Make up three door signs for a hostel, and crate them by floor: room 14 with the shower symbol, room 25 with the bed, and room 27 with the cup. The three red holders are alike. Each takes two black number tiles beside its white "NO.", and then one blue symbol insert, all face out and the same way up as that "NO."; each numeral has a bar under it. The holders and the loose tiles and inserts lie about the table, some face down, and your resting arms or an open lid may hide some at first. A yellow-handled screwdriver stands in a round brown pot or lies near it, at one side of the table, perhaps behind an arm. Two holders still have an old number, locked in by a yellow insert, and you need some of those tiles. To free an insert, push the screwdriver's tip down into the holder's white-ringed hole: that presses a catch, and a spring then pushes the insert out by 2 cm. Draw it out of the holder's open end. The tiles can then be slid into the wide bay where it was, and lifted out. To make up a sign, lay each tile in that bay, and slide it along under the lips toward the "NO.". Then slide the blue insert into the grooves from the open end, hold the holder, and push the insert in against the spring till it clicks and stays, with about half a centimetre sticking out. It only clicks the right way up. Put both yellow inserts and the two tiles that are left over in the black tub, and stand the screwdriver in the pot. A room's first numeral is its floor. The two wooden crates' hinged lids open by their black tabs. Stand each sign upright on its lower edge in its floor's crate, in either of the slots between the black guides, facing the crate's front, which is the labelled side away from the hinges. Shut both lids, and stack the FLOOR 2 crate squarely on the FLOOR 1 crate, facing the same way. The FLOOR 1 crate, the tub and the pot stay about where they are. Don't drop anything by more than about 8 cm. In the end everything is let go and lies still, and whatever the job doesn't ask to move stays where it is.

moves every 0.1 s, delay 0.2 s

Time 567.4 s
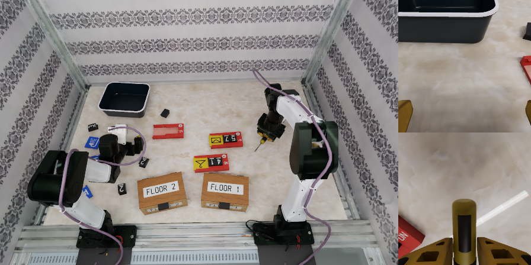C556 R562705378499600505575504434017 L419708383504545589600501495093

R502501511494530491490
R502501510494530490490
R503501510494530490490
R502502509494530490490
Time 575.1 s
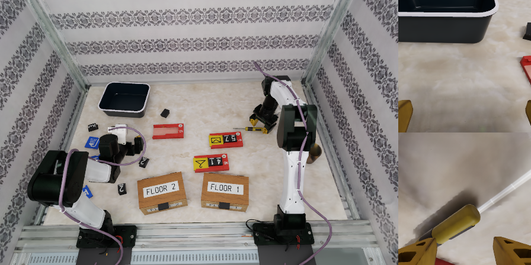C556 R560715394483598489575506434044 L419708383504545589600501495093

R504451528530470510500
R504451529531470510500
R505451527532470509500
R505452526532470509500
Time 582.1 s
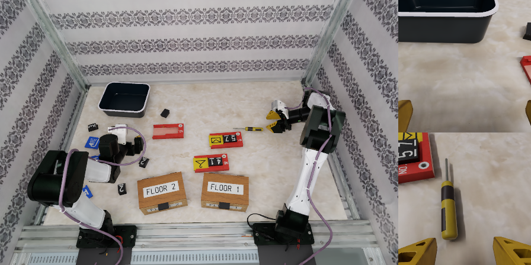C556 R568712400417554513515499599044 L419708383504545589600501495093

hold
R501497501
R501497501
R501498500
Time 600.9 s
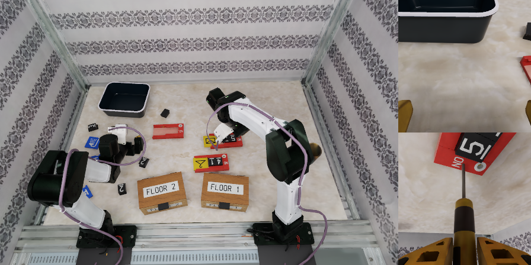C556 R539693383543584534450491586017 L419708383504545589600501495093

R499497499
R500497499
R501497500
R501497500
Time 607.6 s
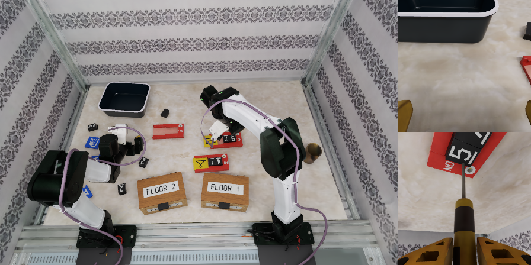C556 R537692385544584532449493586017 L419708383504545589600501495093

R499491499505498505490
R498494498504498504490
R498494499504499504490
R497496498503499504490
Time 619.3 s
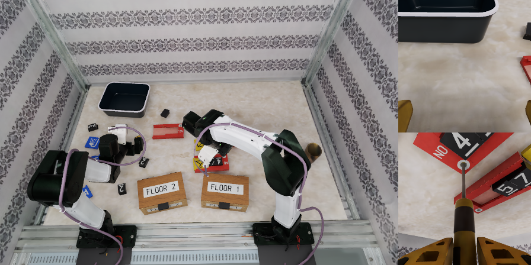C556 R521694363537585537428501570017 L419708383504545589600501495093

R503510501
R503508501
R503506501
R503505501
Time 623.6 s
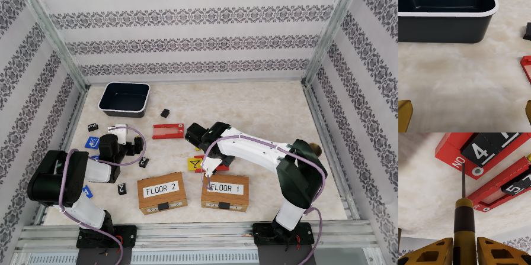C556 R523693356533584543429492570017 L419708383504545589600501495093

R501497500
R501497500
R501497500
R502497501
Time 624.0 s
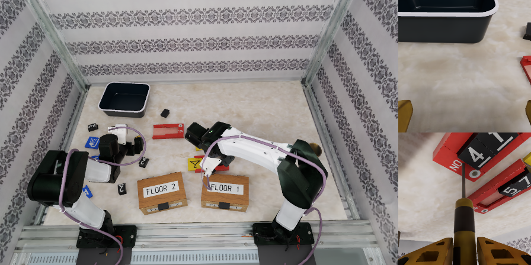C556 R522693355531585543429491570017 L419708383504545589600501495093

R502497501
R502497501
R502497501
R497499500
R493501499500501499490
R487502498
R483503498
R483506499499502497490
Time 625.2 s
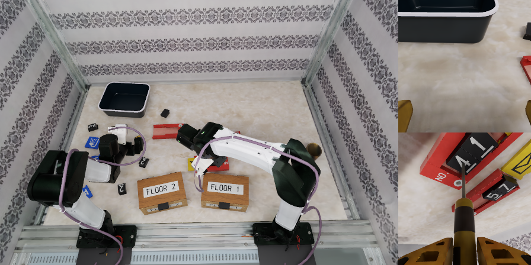C556 R514692355528585545429487569017 L419708383504545589600501495093

R491509498497501495490
R493510499497501495490
R497510499497501494490
R497510499497501494490
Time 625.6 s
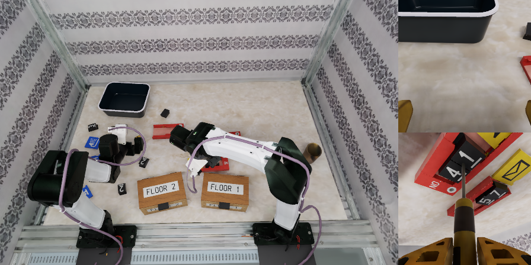C556 R509692355528585545429486569017 L419708383504545589600501495093

R496509499497500494490
R494509499498500495490
R495510499498500495490
R498510499498500495490
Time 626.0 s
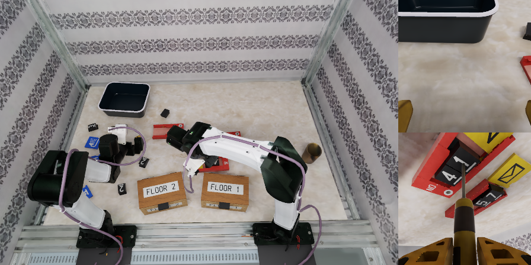C556 R507692355528585545429486569017 L419708383504545589600501495093

R501510499497501494490
R502510500497501494490
R502510500497501494490
R503510500498501494490
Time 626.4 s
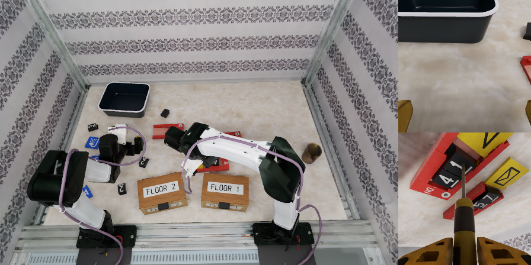C556 R506692354527585545429486569017 L419708383504545589600501495093

R503509499498500495490
R504509499498500496490
R504509499498500496490
R504509499498500496490
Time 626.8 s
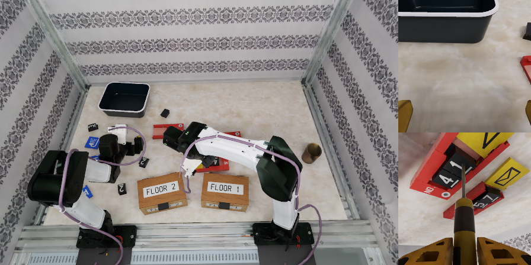C556 R505692354529585545429488569017 L419708383504545589600501495093

R504509499498500497490
R504509499498500497490
R504509499498501497490
R504509499498501497490
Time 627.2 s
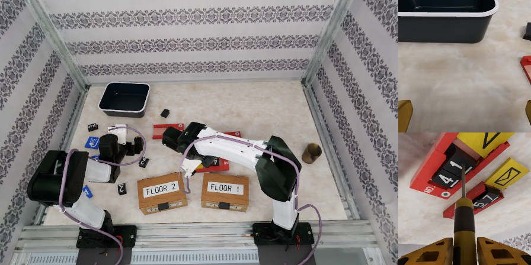C556 R505692354529584545429488569017 L419708383504545589600501495093

R505500498497500496490
R505491498496500495490
R511486501497499497490
R518481504499499499490
R528481505
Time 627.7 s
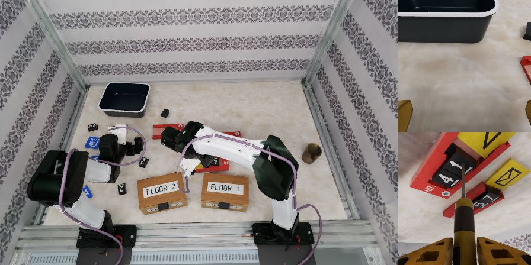C556 R505692355532584543428492569017 L419708383504545589600501495093

R537482506502499503490
R532482503503498504490
R525485504504498506490
R515488506505498507490
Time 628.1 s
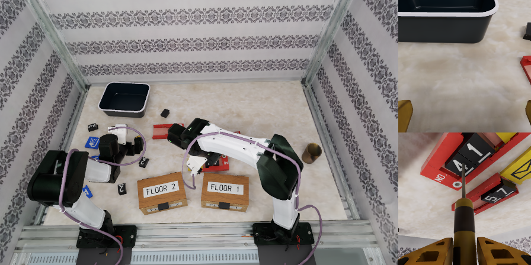C556 R513691355536584540429496570017 L419708383504545589600501495093

R514491505505499507490
R508494505505499507490
R501495504505499507490
R496496503505499507490
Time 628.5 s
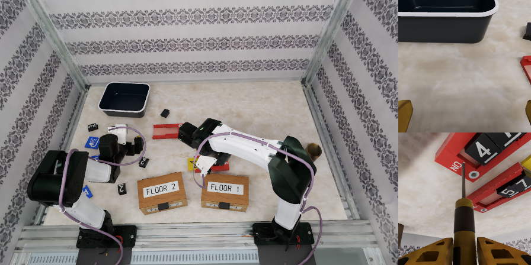C556 R520692355536584540429497570017 L419708383504545589600501495093

R495496503505499507490
R496497502504499506490
R496498502504499506490
R495501501503499505490
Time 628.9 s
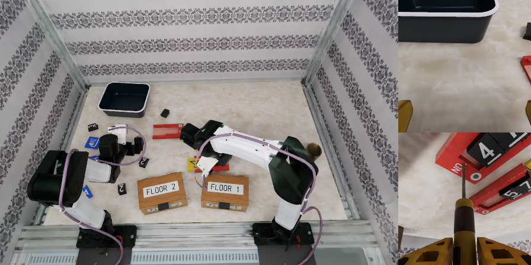C556 R520693355536584540429497570017 L419708383504545589600501495093

R495502501503499505490
R495502501503499505490
R495502502503499505490
R495502502503499505490
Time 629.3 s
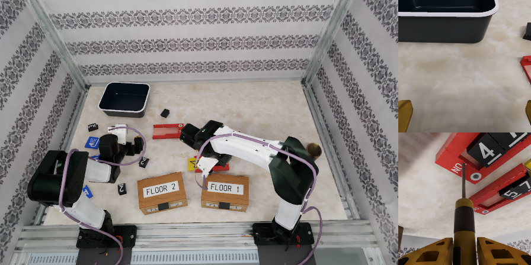C556 R520693355536584541429496570017 L419708383504545589600501495093

R495502502503499505490
R496502501503499505490
R496502501502499505490
R496502501502500505490
R496502501502500505490
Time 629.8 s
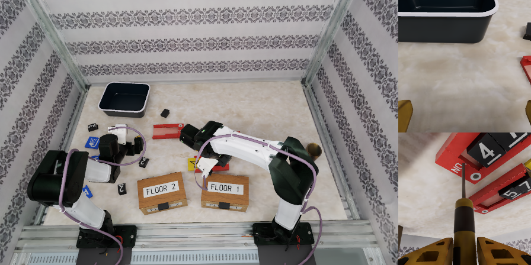C556 R520693355536584541429496570017 L419708383504545589600501495093

R496502502502500506490
R496502502502500505490
R496502502502500505490
R496502502502500505490
R496502502501500505490
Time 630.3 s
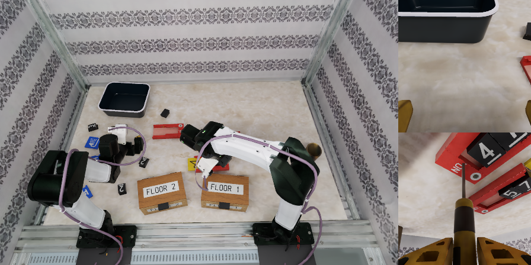C556 R520693355535584542429496570017 L419708383504545589600501495093

R493503502501500505490
R490504502501500505490
R487505502501500505490
R484506501501500504490
R480506501501501504490
R478506501501501505490
R475506501500501506490
R472505501500501507490
R468505501500501509490
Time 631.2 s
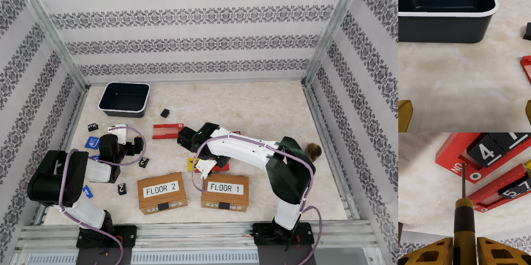C556 R519693354539582543428498569017 L419708383504545589600501495093

R467505500500501510490
R471503500500501509490
R480496503502501508490
R481496502501501507490
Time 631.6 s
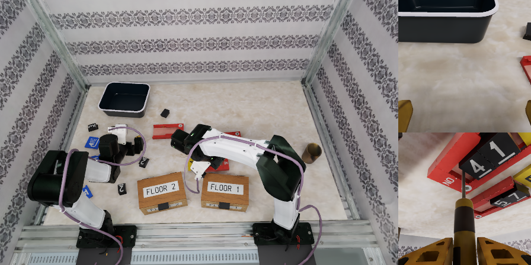C556 R513696354537583542428497570017 L419708383504545589600501495093

R481496501501500507490
R479495502501500507490
R480495501501499506490
R483495501501500506490
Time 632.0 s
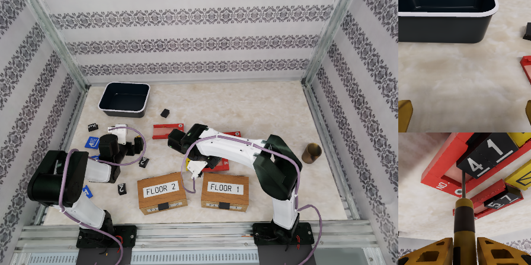C556 R511696354536583542429495570017 L419708383504545589600501495093

R487495501501500505490
R490496501501500505490
R490495501501500505490
R490495501501500504490
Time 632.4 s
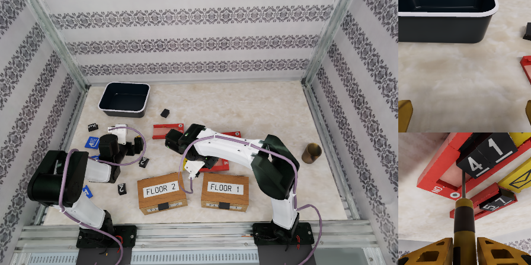C556 R509696355535583543429494570017 L419708383504545589600501495093

R490495501501500504490
R491496501501500504490
R495496501501500503490
R497496502
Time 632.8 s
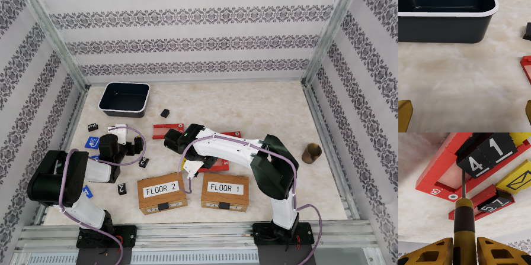C556 R507695354533584542429493570017 L419708383504545589600501495093

R498496503
R499496503
R500497502
R501498501
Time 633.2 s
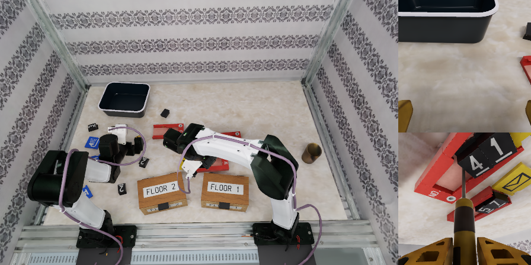C556 R506695354532585542429492570017 L419708383504545589600501495093

R501498501
R501498501
R501498501
R501498501
R501498501
R501498501
R501498501
R501498501
R510488498498500497490
R518477495497501495490
R525457495497504496490
R531442494497507498490
R546440495499511502490
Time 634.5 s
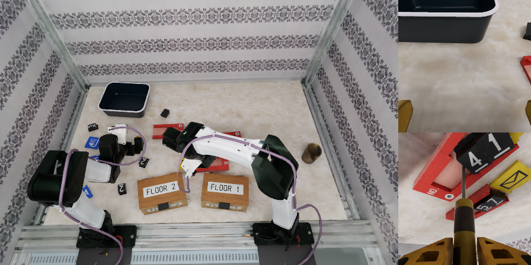C556 R506691355532585542429492570017 L419708383504545589600501495093

R559447494500514504490
R565465491498514503490
R561479490497512502490
R555492489496510500490
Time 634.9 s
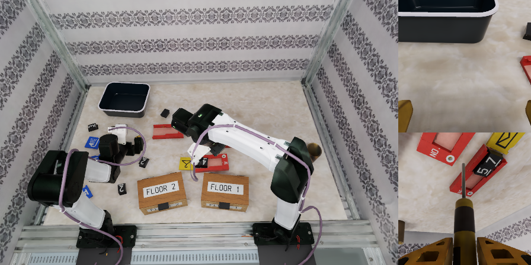C556 R519672357530585544440481577017 L419708383504545589600501495093

R537502488494506498490
R536503490495505499490
R539503490496505500490
R547501491497506501490
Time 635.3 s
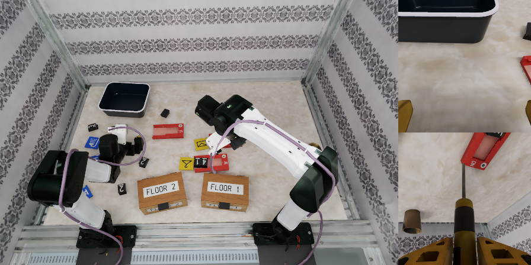C556 R532668357532585542449478583017 L419708383504545589600501495093

R535499494498504502490
R532500496499503502490
R533504497499503502490
R540506497500505502490
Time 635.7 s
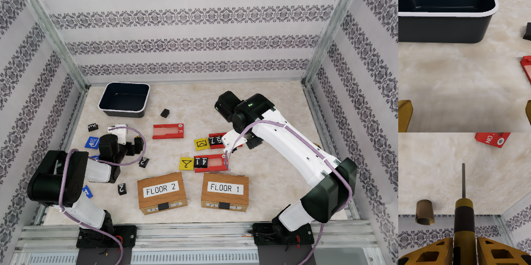C556 R545665356535585540456477587017 L419708383504545589600501495093

R531503498500504502490
R529502499501503503490
R531504501501503503490
R539506501502504503490
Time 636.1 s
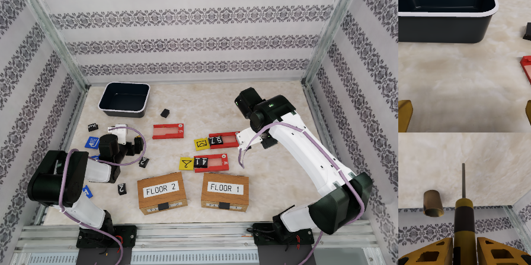C556 R558664356537584539464475590017 L419708383504545589600501495093

R529505500502502502490
R527504502503501502490
R529505504504502502490
R538506505504504502490
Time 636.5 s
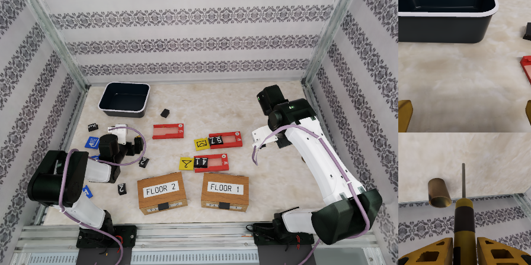C556 R570664355540583538471472591017 L419708383504545589600501495093

R530504505504503501490
R528504506505502501490
R530505507506502501490
R538507506507505501490
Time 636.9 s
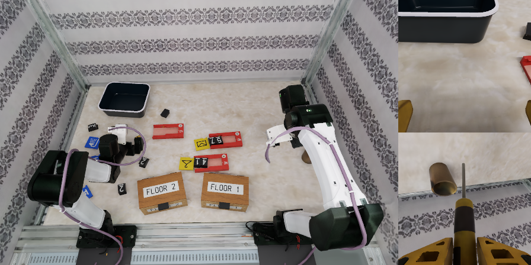C556 R582664355544582538479468593017 L419708383504545589600501495093

R530504507506503500490
R527508507506503500490
R526511505505503500490
R528514502505505500490
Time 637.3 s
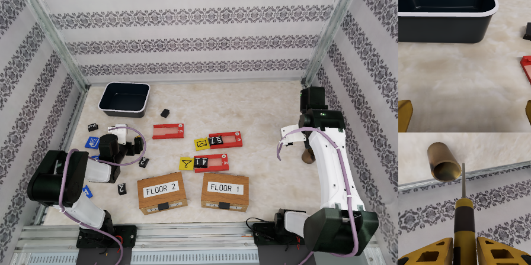C556 R595665355548580537488465593017 L419708383504545589600501495093

R525511502505504500490
R519508505505503500490
R510505507505500501490
R506508505504499501490
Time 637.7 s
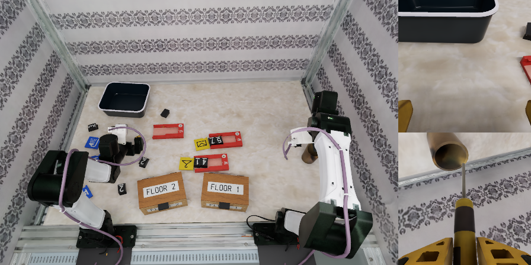C556 R604669353552579533496464593017 L419708383504545589600501495093

R504512504502499502490
R503514501501500502490
R503512502
R503512502502500501490
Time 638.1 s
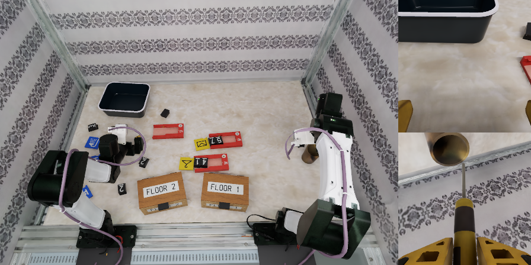C556 R606670353553579533497463593017 L419708383504545589600501495093

R504512501502501501490
R504511501
R503509502
R502506503
